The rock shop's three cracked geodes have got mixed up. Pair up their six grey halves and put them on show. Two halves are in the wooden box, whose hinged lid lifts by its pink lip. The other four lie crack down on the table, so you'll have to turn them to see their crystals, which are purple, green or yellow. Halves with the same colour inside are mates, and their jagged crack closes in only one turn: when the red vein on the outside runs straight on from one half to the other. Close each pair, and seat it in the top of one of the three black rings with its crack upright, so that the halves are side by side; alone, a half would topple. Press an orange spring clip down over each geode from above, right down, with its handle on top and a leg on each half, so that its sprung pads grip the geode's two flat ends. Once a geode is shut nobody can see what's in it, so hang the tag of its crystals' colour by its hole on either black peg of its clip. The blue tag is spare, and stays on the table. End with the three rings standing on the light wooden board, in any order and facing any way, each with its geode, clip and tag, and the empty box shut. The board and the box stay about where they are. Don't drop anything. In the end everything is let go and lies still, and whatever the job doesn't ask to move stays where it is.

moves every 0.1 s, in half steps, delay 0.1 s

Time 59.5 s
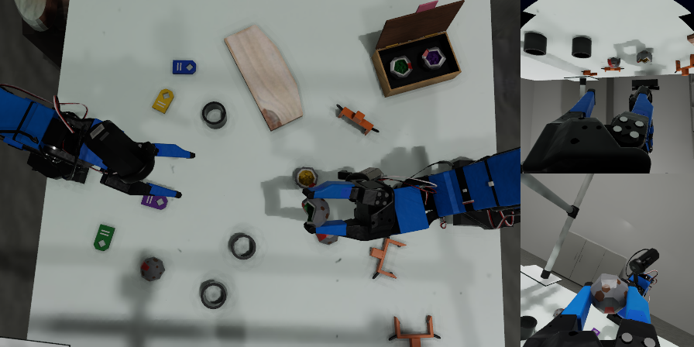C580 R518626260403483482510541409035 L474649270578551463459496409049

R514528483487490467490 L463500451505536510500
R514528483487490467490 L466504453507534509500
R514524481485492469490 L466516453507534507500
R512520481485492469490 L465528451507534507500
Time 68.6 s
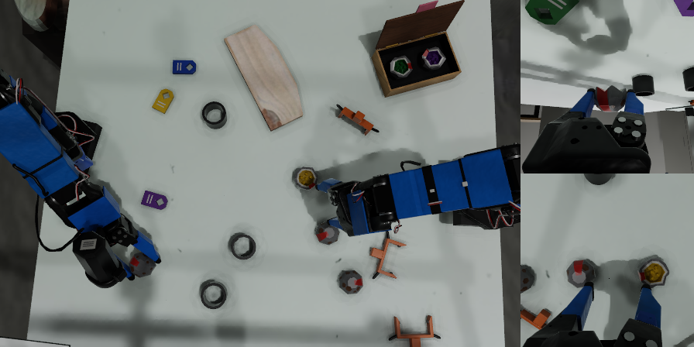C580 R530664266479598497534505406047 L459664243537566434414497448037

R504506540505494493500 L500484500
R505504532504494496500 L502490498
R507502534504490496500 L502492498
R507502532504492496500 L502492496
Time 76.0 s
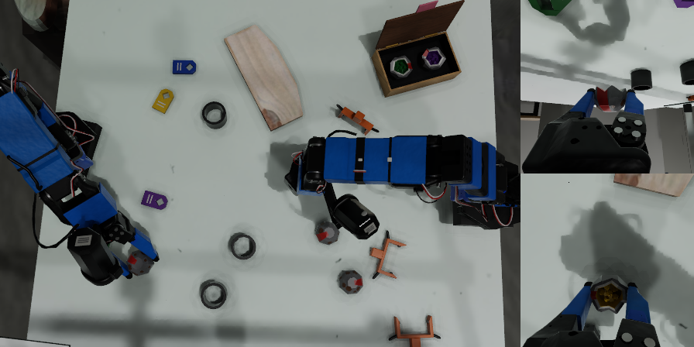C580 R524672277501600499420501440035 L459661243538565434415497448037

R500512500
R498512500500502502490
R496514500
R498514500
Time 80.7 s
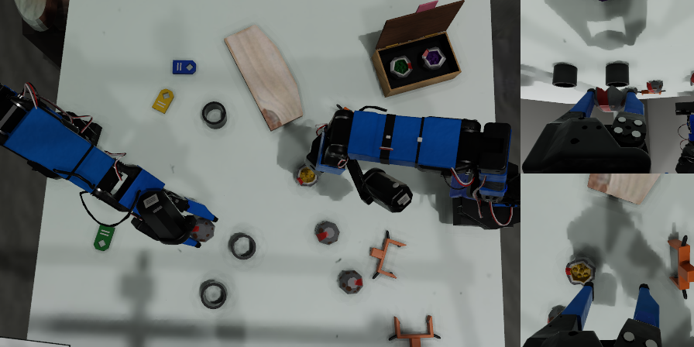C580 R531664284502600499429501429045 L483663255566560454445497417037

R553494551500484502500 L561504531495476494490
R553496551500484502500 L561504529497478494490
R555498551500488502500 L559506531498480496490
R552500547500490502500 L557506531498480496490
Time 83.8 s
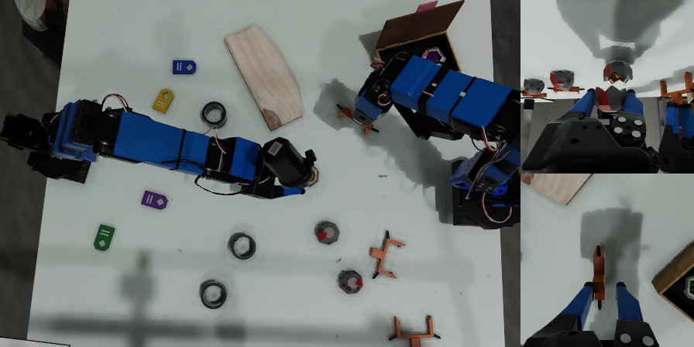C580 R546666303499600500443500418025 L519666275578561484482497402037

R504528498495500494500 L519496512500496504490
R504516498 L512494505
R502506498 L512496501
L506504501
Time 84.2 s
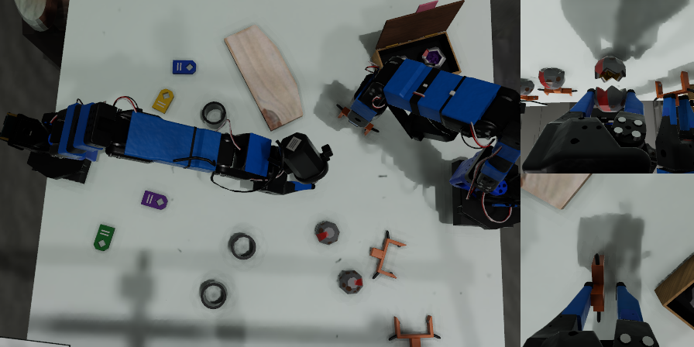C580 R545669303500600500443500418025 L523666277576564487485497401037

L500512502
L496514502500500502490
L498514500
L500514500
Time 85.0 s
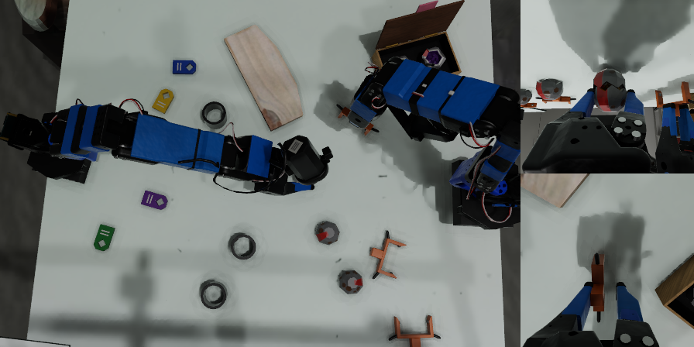C580 R546670303501600499443500418025 L523670277575565487485497401037

hold
hold
hold
R500498504500502502475 L500500500500500498514
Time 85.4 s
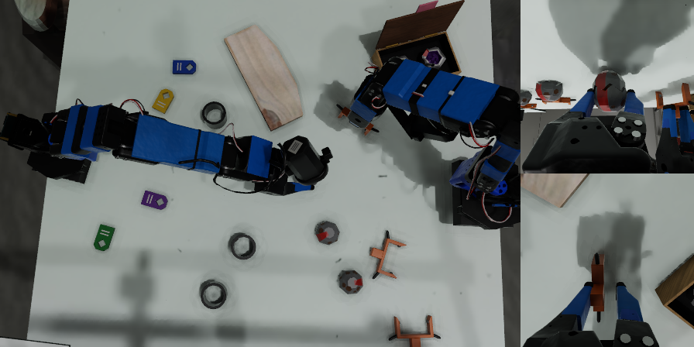C580 R546670303501600499443500418025 L523671277575565487485497401037

R502496504500502500475 L500500500500500498511
R500496504500502500487 L499500494500502500509
R500498502500502502490 L497500488500504500500
R500498502500500500490 L497502486
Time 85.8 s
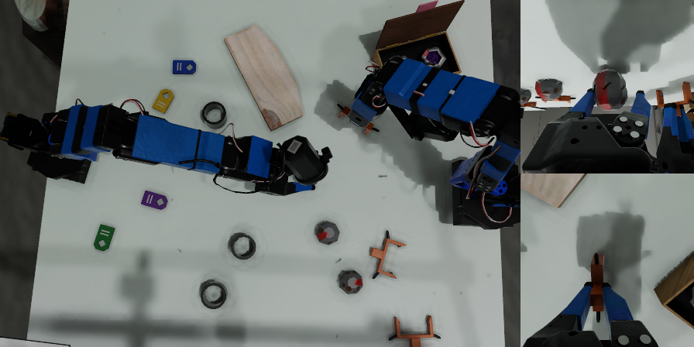C580 R546670303501600499443500418011 L523670277576564487485497401047

R500498502500500500490 L497500490
L497500492
L497502494
L497502494
L497500494
L497502494
L500502496
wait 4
R498464500502500502490 L474472502
R496428502 L446444507500500498500
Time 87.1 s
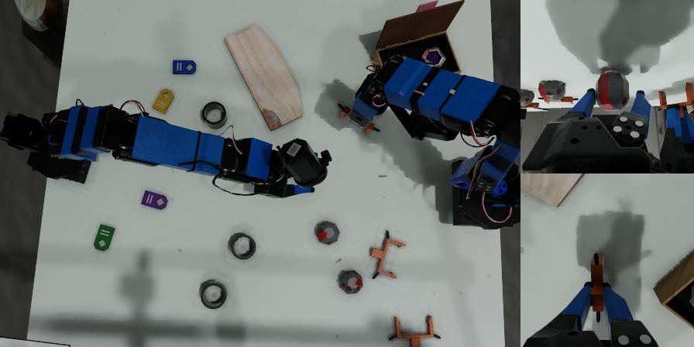C580 R547669303503600498443500418011 L521670276575565486484497401047

R493446507505500508490 L462458505
R494482505505500506490 L480496504
R485504491500486500490 L472502505
R474510484498472498490 L462494505
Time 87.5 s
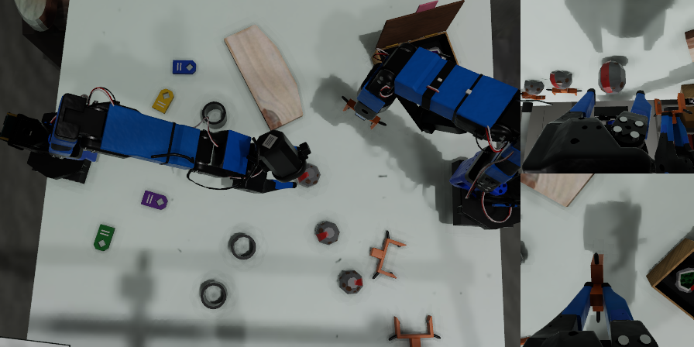C580 R546661304501600499443500417011 L514664277576564486484497401047

R468510483500468500490 L446498507
R470508485500472500490 L435498510498498502500
R477506488500478500490 L445498509
R477508490500478500490 L443502509
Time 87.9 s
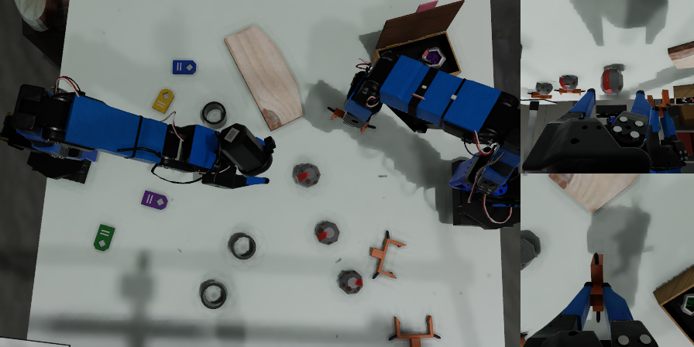C580 R541662301501600499460500408011 L503662279576564486484497401047

R475508488500474500490 L433500510
R475508486500474498490 L430500508498500504500
R483504489500484500490 L456502506
R481506490500482500490 L458502506
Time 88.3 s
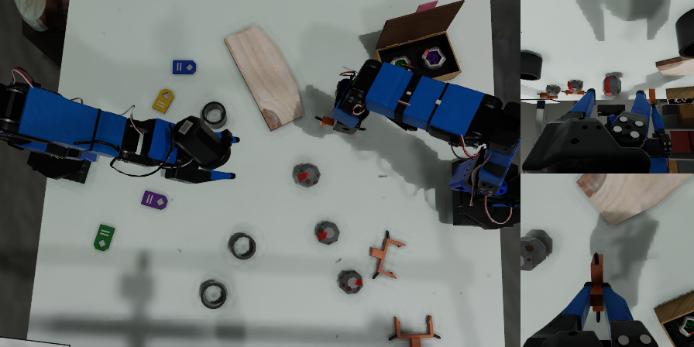C580 R536663300501600499475500403011 L491661280576563485484497401047

R475508486500474500490 L446502507
R479508486500478498490 L456504506
R475508486500478498490 L478504504
R471510487500474500490 L492504503
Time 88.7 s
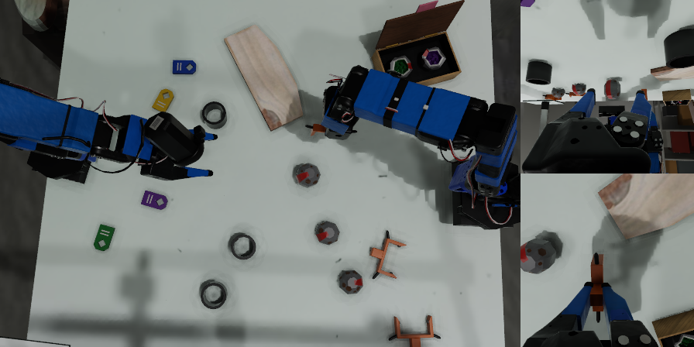C580 R532664298502600499490499400011 L483661281576563485483496401047

R477508486500478500490 L498504500
R483508491500486502490
R483512493500490504490 L496502500
R491514495500494500490 L498500502
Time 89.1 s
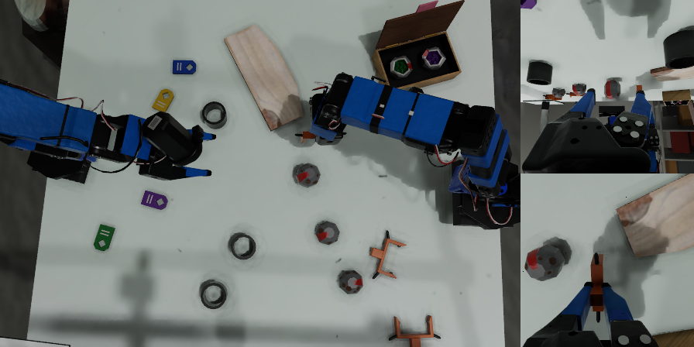C580 R528666296501600499503499400011 L483661281576563485483496401047

R497514494 L498504502
R500516496
R500514496
R501514494
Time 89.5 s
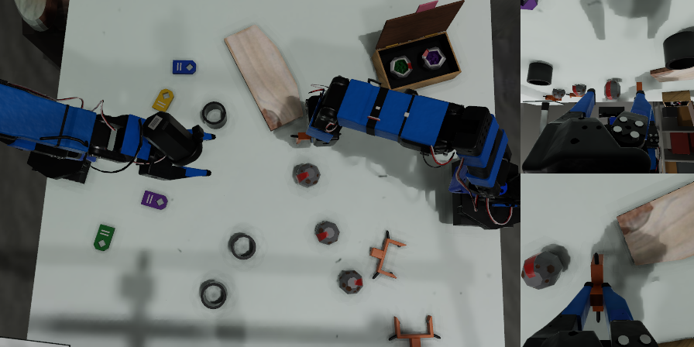C580 R526668297499600500504500400011 L483661281576563485483496401047

R501514494
R501510494
R501506494
R500504496
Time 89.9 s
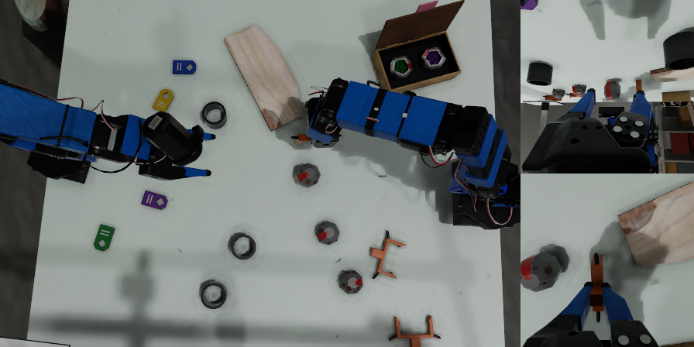C580 R527669296500600500504500400011 L483661281576563485483496401047

R500504496
R500504496
R500504496
R502504498
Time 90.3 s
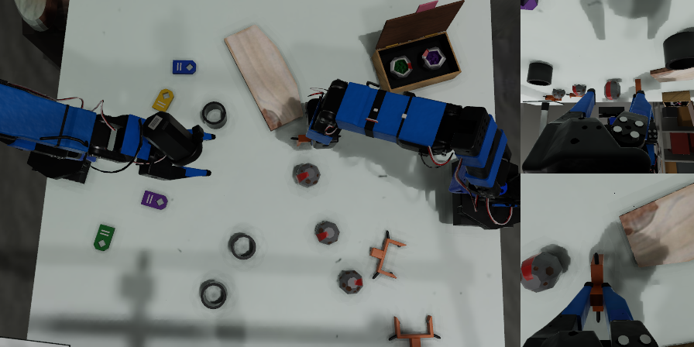C580 R527669296500600500505500400011 L483661281576563485483496401047

hold
hold
R500500500500500498514
R500500500500500498514
R500500500500500500511
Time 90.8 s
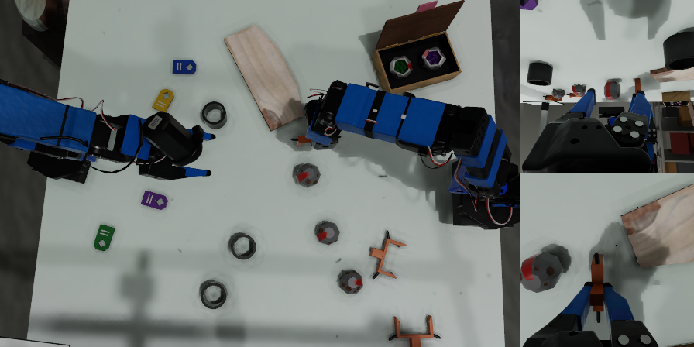C580 R527670296501600500505500400017 L483661281576563485483496401047

hold
R496496502
hold
hold
R500496498
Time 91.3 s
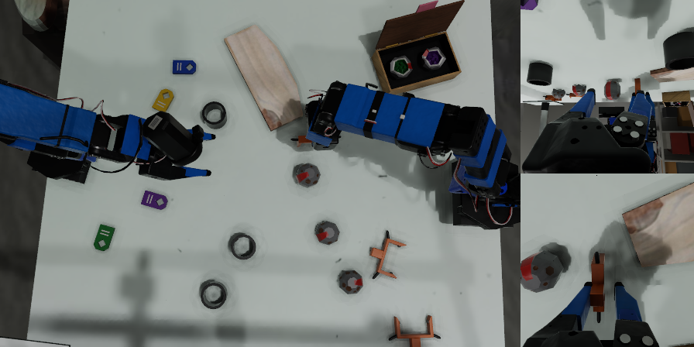C580 R527670296501600499505499400023 L483661281576563485483496401047

R495492494500498502500
R496494496
hold
hold
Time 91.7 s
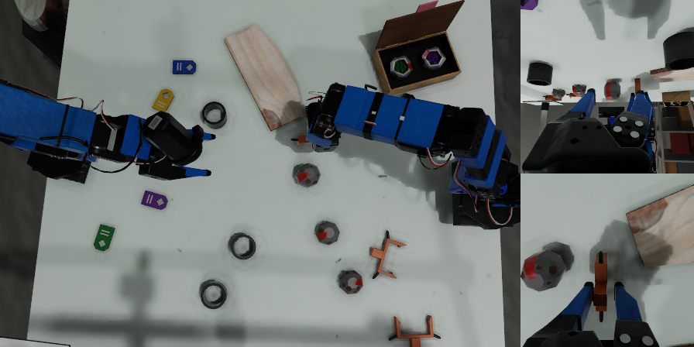C580 R527670295502600499506499400023 L483661281576563485483496401047

R498496500
R496496500
hold
hold
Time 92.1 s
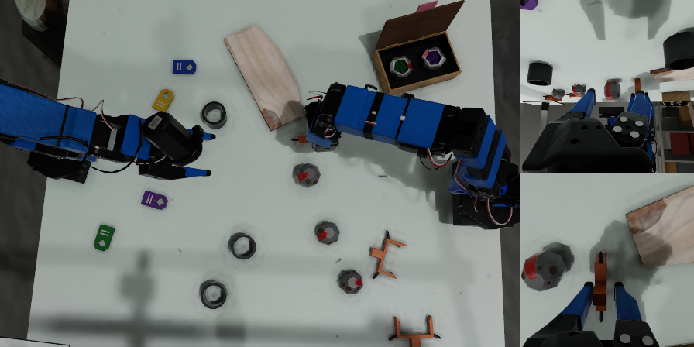C580 R527670295502600499506499400023 L483661281576563485483496401047

hold
R500474500500500502523
R500450500500500502523
R497466486503490510514
R499494470505480514500
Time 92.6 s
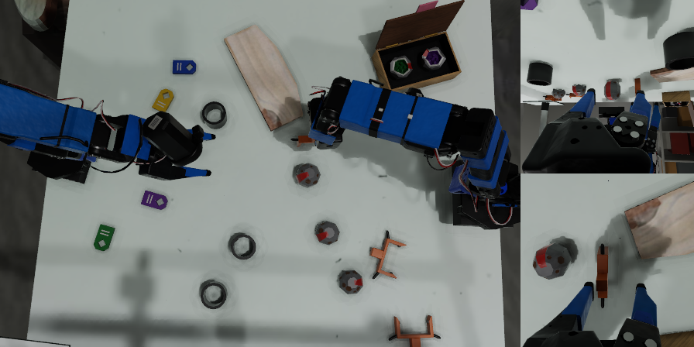C580 R527664295500600500507500400044 L483661281576563485483496401047

R508504475503486506500
R506502479503488506500
R502500478503486508500
R504500478503486506500
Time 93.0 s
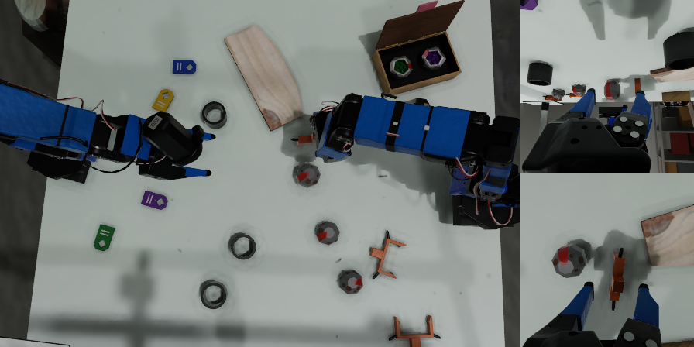C580 R527663290493600502517503402045 L483661281576563485483496401047

R504502482503488506500
R503502484503490506500
R503500486502490504500
R503500486500490504500
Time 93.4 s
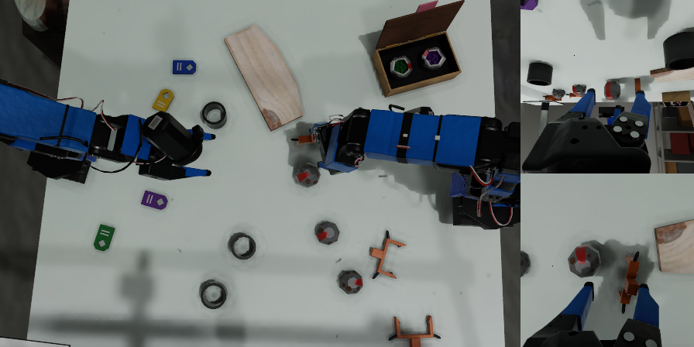C580 R527663286488599503525506403045 L483661281576563485483496401047

R503502486503490506500
R503502490500492504500
R502500496
hold
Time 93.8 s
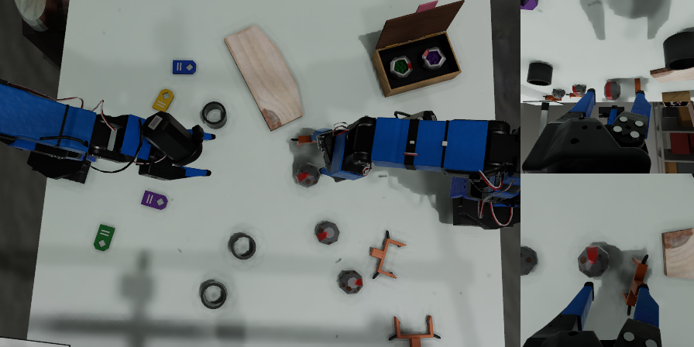C580 R528663284485599503529507405045 L483661281576563485483496401047

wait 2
R490504481497492486500
R481506464495486470500
R477504470496490478500
R484504481499494488500
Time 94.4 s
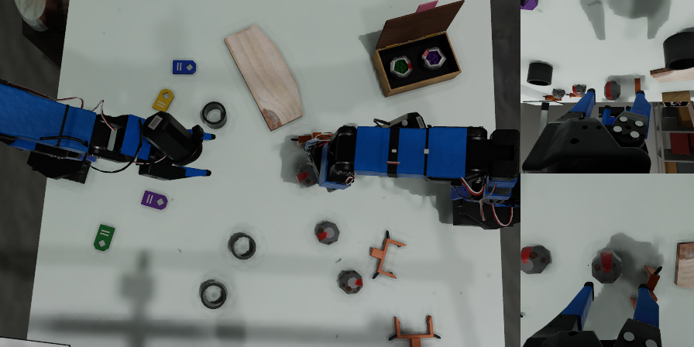C580 R525663279497600500538502407045 L483661281576563485483496401047

R495518492499498492500
R500530498
R502522500
R502518500
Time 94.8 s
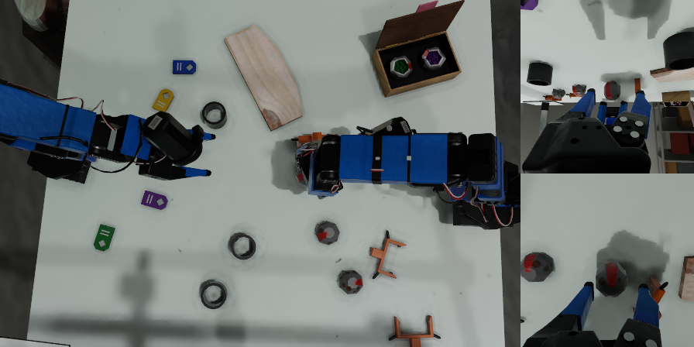C580 R523665277499600500540500408045 L483661281576564485483496401047

R504522500
R506524499
R504522500
R504516500
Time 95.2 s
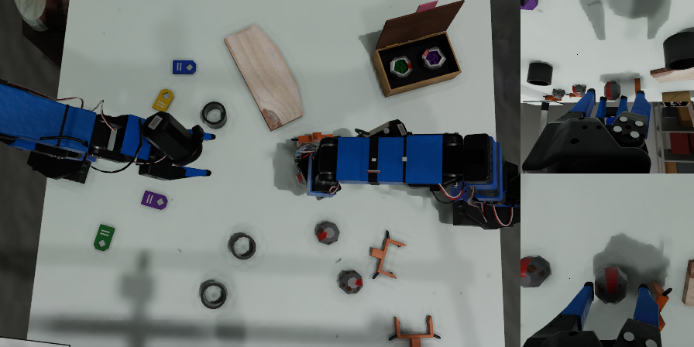C580 R523669277499600500540501408045 L483661281576564485483496401047

R504516500
R504518500
R506518499
R506512499
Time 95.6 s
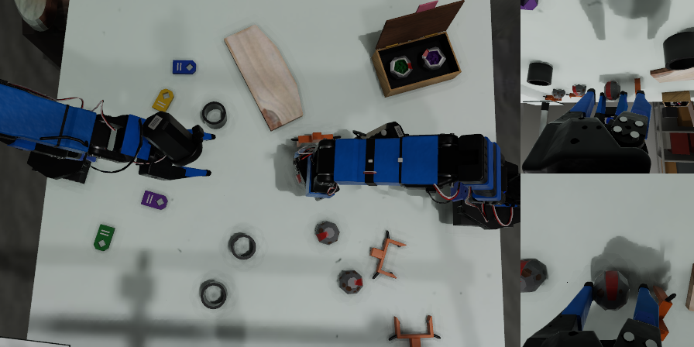C580 R523671277499600500540501408045 L483661281576564485483496401047

R504508500
R504506500
R504506502
R504506502
R504506500
R504504500
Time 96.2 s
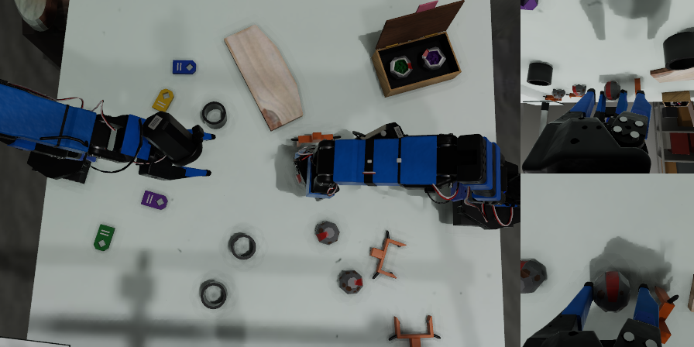C580 R523672277500600500540500408045 L483661281576564485483496401047

hold
hold
hold
R499500506500504500460
R497498512500506500460
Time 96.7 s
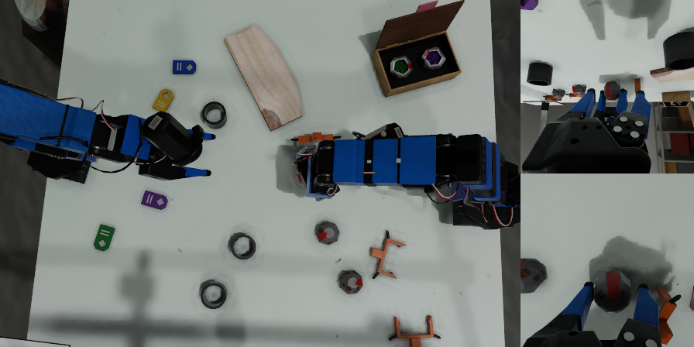C580 R524672278500600500540500408040 L483661281576564485483496401047

R497496510500504502467
R501500506500504500466
R501500506500504500466
R501498506
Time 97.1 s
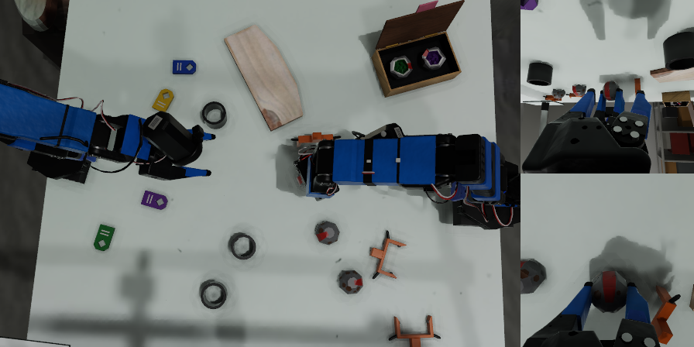C580 R524672278500600500539500408035 L483661281576564485483496401047

R501498506
R498498504
hold
hold
hold
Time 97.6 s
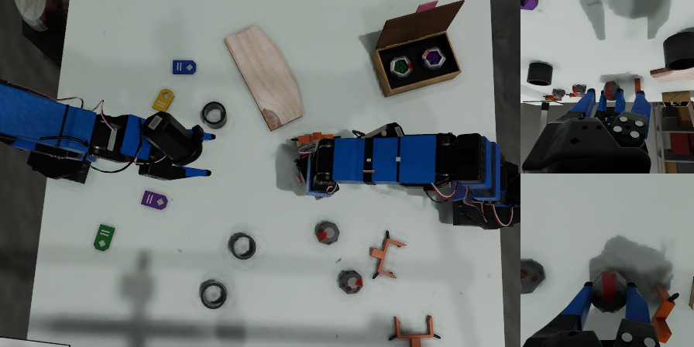C580 R524672278500600500538500408035 L483661281576564485483496401047

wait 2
R498498496500486502490
R497498490500474502490
R498498496500466502490
R500500502500464502490
R500500500500478502490
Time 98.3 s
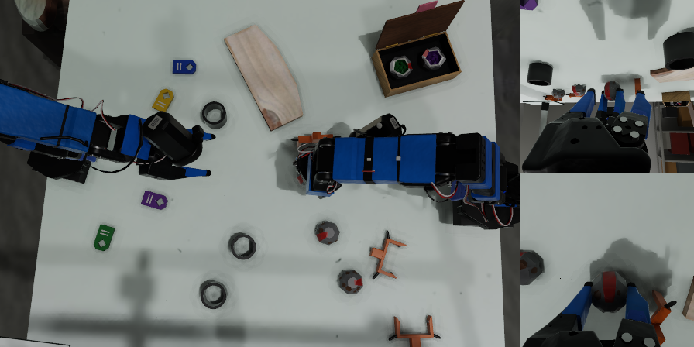C580 R523672278500600500552500415035 L483661281576564485483496401047

R500500500500494500490
hold
hold
R500500498500498502514
R500500498500498500512
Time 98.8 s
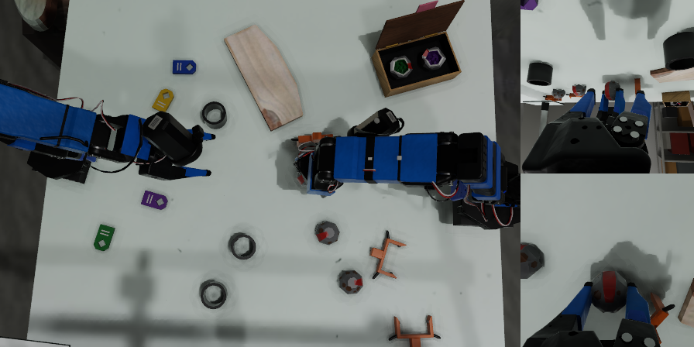C580 R523672278500600500556500417035 L483661281576564485483496401047

R500500498500498500510
hold
hold
hold
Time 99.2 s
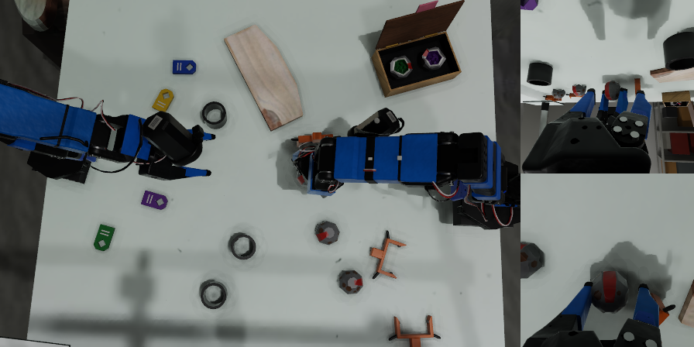C580 R523672278500600500557500418045 L483661281576564485483496401047

hold
R501498494500496500500
R503500488500494500500
R501500490
R499498494
hold
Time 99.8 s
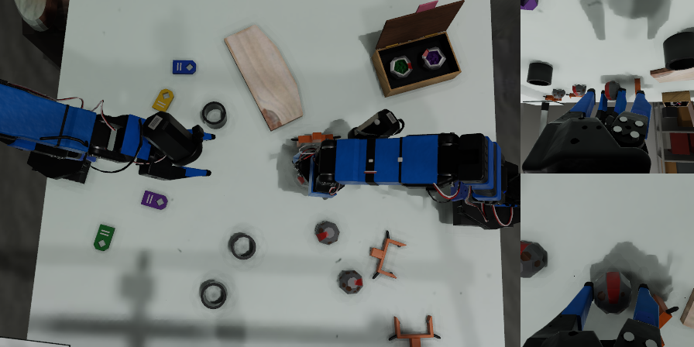C580 R524672278500600500558500418045 L483661281576564485483496401047

hold
hold
hold
R500470498 L530506497497498484500
R500440498 L560512497495496470500
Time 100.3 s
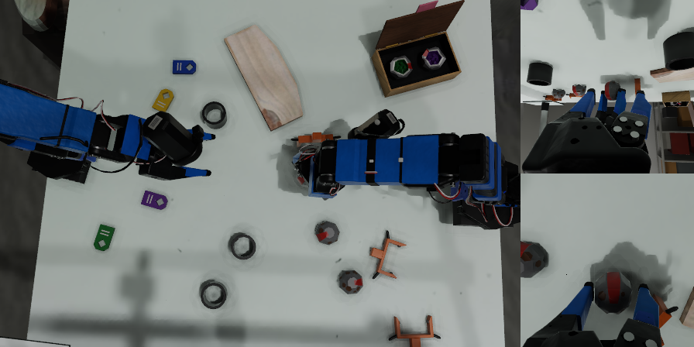C580 R524671277500600500558500419045 L484662281577562485483496401047

R498452500 L544508500496498478500
R494482501 L546508498496498474500
L566512494495498466500
R500498500 L544510498496498478500
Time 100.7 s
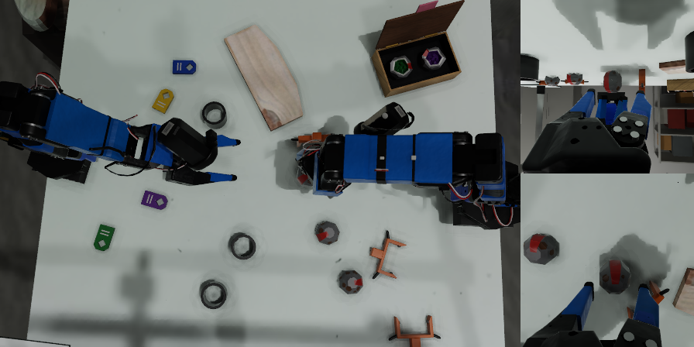C580 R525665277501600500558499419045 L494666280587547483483496401047

R514496499501500512500 L548506498496498474500
R526494498502498524500 L564514494495498466500
R526498496501498514500 L548510496496498474500
R524498496501500514500 L542504498498498478500
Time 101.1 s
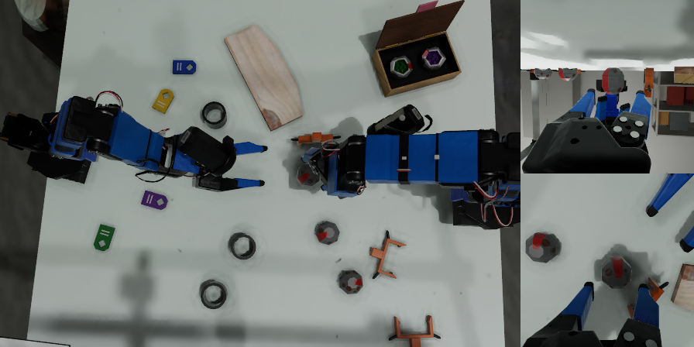C580 R527663277490599501558507419045 L504669278594531483483496402047

R524498498502500518500 L544506498498498476500
R526498498501500514500 L538504499496498478500
R520498498501500512500 L532502499496498480500
R514498499501500508500 L524500500499498486500
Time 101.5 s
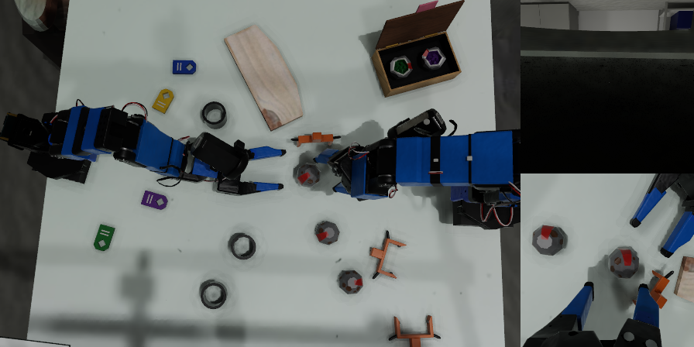C580 R531663276478598502557514419045 L512672277597517482483496402047

R514498497501500510500 L512496503499498492500
R516500497501500512500 L506496503
R518500498501500510500 L504500504
R516498499501500510500 L504498502
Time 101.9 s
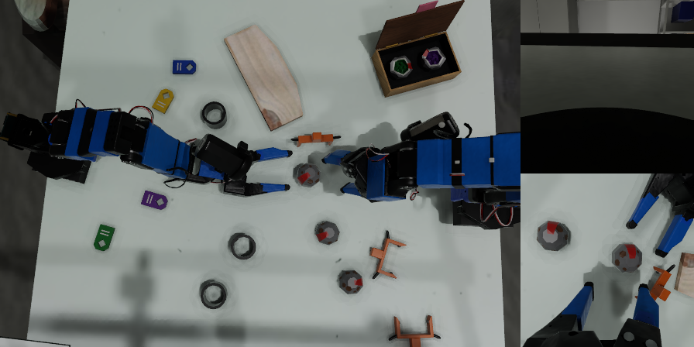C580 R534662276471596502556519419045 L514672277598513482483496402047

R514498499501500510500 L504498502
R514500499501500510500 L504498504
R510500499501500506500 L502498502
R506500499
